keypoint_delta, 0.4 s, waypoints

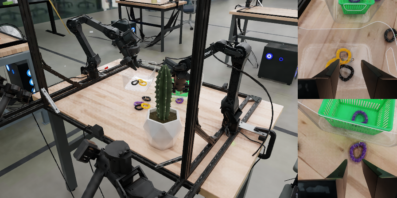R 154 622 1149, 1 83 55, 100 -1 0, 23. L -79 572 1392, 54 82 -17, -29 -1 -96, 33. Camera 695, 0 50 87, 100 0 0

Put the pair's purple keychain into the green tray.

R500521492496498504505497504 L500500500499500496501500504
